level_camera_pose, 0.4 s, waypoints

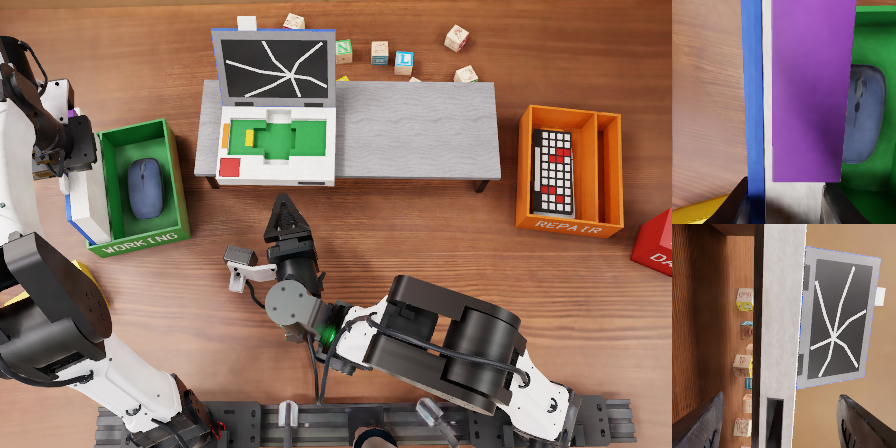R -88 793 281, -19 10 98, -4 -99 10, 56. L -395 748 339, -12 98 17, 97 9 22, 31. Camera 902, -2 95 31, 100 2 0
R478698320481510598496401510056 L401687335488598517597509522031

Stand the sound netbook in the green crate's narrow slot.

L401688336490598519598506521000
